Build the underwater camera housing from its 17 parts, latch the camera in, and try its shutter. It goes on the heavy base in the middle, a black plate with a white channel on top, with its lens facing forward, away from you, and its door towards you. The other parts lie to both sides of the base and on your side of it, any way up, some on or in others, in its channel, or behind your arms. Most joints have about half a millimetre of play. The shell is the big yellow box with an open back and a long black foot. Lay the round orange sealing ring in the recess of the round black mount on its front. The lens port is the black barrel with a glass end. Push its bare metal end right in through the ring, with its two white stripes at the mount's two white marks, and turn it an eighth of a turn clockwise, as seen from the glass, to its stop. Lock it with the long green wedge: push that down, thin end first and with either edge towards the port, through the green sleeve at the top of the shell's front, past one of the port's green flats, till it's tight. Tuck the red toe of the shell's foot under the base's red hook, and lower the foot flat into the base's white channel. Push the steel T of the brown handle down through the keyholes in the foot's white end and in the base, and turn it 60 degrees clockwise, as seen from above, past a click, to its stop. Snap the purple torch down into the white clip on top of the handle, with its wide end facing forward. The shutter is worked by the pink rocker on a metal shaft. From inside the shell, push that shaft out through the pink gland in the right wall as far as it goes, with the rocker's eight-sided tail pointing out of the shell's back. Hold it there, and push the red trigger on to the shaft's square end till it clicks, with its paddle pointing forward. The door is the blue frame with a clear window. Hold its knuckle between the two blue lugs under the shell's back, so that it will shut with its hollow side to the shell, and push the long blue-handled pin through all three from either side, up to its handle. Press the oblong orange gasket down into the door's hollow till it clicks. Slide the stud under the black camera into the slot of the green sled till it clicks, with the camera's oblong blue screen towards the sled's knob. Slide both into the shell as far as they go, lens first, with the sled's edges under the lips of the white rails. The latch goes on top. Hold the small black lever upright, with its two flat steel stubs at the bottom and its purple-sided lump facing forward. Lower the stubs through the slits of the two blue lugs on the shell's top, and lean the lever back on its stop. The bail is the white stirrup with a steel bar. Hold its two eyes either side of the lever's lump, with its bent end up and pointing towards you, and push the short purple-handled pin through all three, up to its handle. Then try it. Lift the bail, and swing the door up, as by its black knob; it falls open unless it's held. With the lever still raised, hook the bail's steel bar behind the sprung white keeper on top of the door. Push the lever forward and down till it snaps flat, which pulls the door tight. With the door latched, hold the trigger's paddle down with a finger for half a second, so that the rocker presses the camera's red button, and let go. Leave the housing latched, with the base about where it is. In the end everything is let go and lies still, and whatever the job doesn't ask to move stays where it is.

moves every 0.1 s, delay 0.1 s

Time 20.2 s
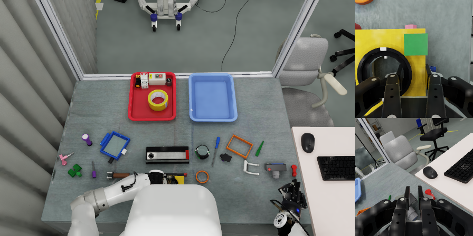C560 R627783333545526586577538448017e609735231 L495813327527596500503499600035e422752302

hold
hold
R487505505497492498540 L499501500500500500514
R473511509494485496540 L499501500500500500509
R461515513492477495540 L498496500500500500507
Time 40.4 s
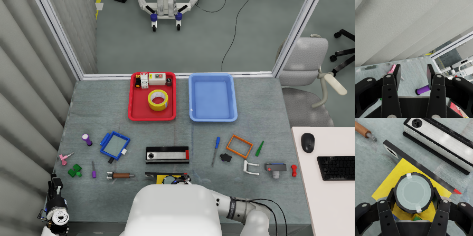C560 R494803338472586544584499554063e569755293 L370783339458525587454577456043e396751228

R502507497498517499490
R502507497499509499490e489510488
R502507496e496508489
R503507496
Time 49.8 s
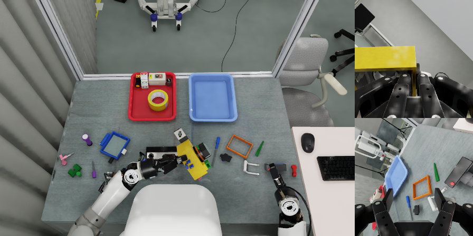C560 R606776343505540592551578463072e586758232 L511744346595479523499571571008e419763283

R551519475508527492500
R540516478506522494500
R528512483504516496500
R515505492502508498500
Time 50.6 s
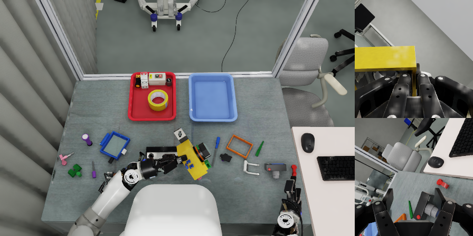C560 R627783333544526586544577454072e572764229 L511744346595479523499571571008e419762284

hold
Le490493507
Le480485515
L500502499e476480519
Le477477521
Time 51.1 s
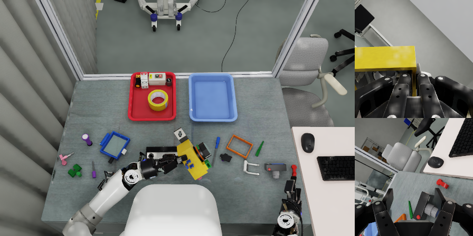C560 R627783333544526586544577454072e572764229 L511743346595478523499571571008e415760287

L499502500
L498503501
L498503501
L498502501
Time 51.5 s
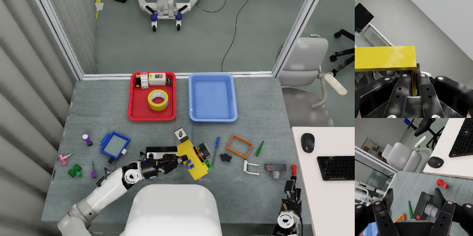C560 R627783333544526586544577454072e572764229 L511743346595479522499570571008e412756290

L499501501
hold
hold
hold
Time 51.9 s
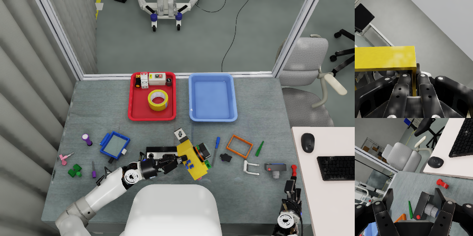C560 R627783333544526586544577454072e572764229 L511744346595479523499571571008e410755291

hold
hold
L494509507495494497493
L488517514490487495493
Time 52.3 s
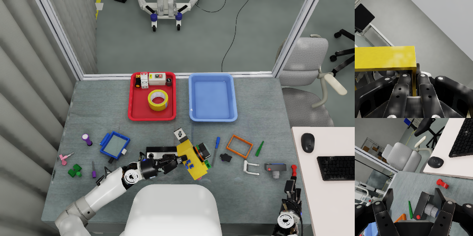C560 R627783333544526586544577454072e572764229 L510744347594478525498571570008e410755290

L482530519485481493493
L479533522483478490493
L477537522482476490493
L477536521482475490493
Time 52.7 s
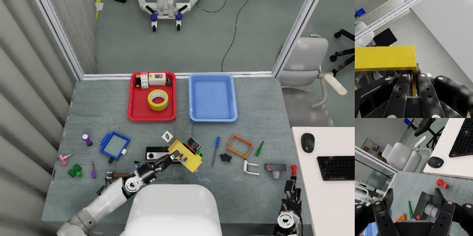C560 R627783333544526586544577454072e572764229 L502755357580477556489585551008e412761282

L478537520482475490493
L478536519483475490493
L478535518484475490493
L478534517484475490493
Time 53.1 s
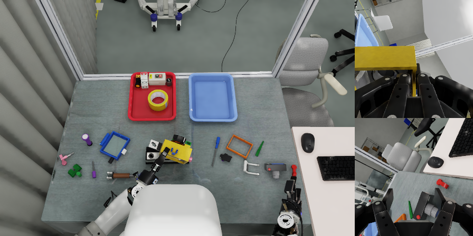C560 R627783333544526586544577454072e572764229 L491770367549486586487596523008e421767272

L484527512487481492493
L490519507491486494493
L496509503496493497493
L502502500
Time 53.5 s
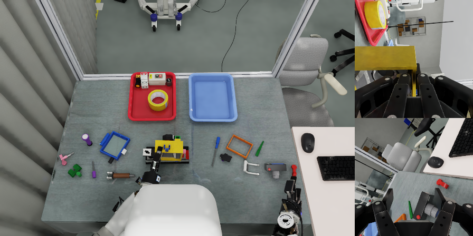C560 R627783333544526586544577454072e572764229 L484781372523498597493600503008e430770269

L502499499
L502499499
L502499499
L502499499
L501499500
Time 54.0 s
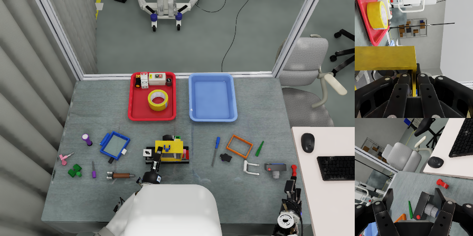C560 R627783333544526586544577454072e572764229 L484781372523499597493600503008e431770269

L501499500
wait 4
L501502500
L501505500
L501506500
L501505500
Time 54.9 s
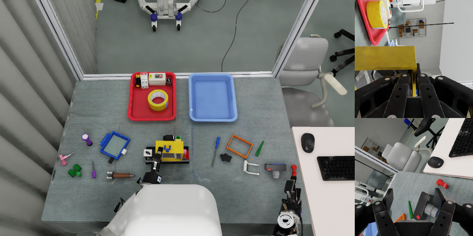C560 R627783333544526586544577454072e572764229 L484782372523498597494600503008e431770268

L502504500
L501505500
L501504500
L501504500
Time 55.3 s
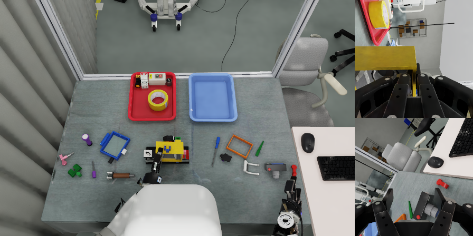C560 R627783333544526586544577454072e572764229 L484783372523498597494600503008e432770269

L502504500
L502505500
L501505500
L501503500
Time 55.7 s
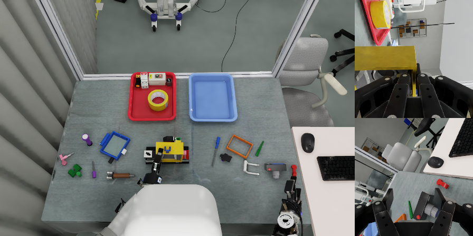C560 R627783333544526586544577454072e572764229 L484785372522498597494600503008e432770269

L501502500
L501502500
L501502500
L501502499
L501502499
L500502500
hold
L502501499
L504501500
L505501500
L505500500
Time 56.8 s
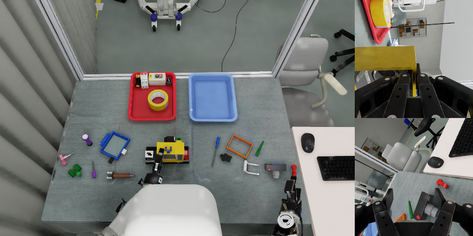C560 R627783333544526586544577454072e572764229 L485785372523498597494600503008e433771269

L504500500
L504500500
L503499500
L503499500
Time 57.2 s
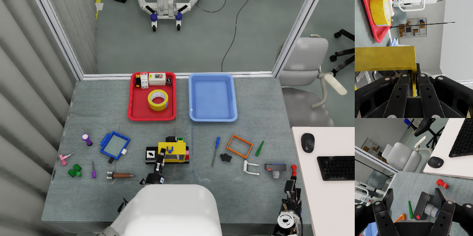C560 R627783333544526586544577454072e572764229 L487785372523498597494600503008e434771269

L503499500
L503500500
L502500500
L502500499
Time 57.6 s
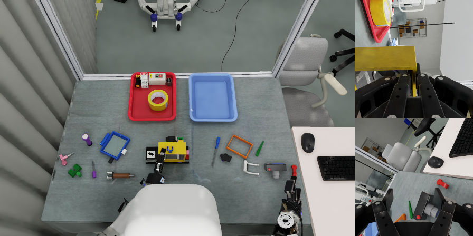C560 R627783333544526586544577454072e572764229 L487785372522498597494600503008e435771269

L500500500
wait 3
L499501500500500499493
L498502500500500497493
L497503500
L497503500
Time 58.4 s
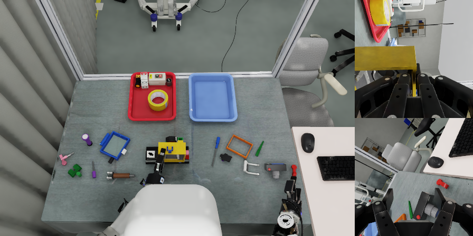C560 R627783333544526586544577454072e572764229 L487785372523497597496600504008e435771269

L497503500498500499493
L497504500
L497504499
L496504499502499499493
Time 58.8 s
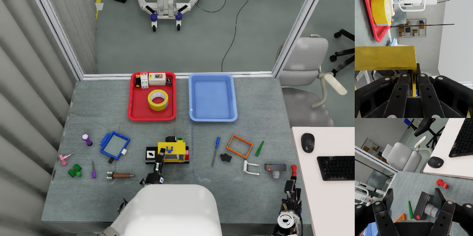C560 R627783333544526586544577454072e572764229 L486786372523498597497600503008e435771269

L497504499
L498503500e497499503
L498501500e496499503
L499501500
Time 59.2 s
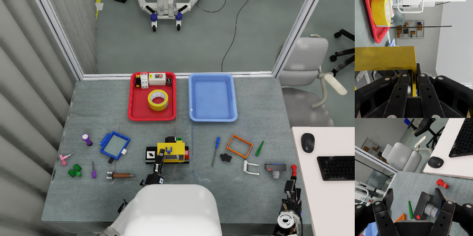C560 R627783333544526586544577454072e572764229 L486787371521496598499600505008e435771270

hold
hold
L499501500499500500514
L499501500499500500509
L499500500500500500506
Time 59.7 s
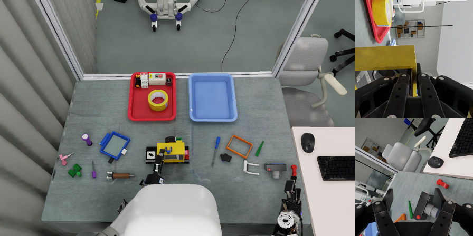C560 R627783333544526586544577454072e572764229 L486787371522497598498600504013e434770270

hold
hold
hold
L498501493
L497501485
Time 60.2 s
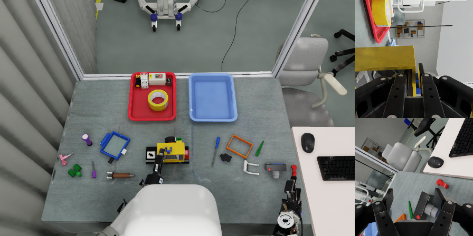C560 R627783333544526586544577454072e572764229 L485787371522496598498600504017e433771269

L495503474
L493503467
L474504483491503501522
L455503502484505501522
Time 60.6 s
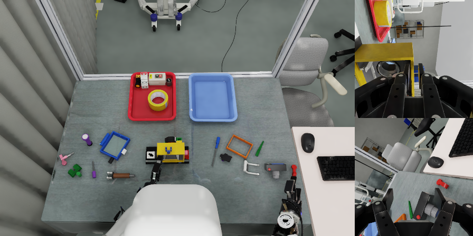C560 R627783333544526586544577454072e572764229 L482787362523499597498600501020e429771263

L455508524481498502514
L470520534476492503500
L482518530475492502500
L484516521475494503500
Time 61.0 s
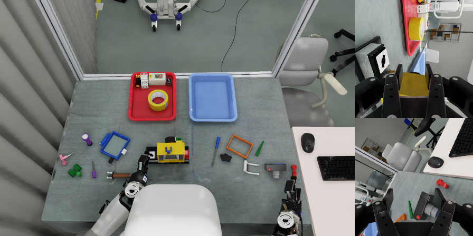C560 R627783333544526586544577454072e572764229 L467795371518533593495594467037e420768267

L483514510474495503500
L482512504473495502500
L482509498474496501500
L482507494475496501500
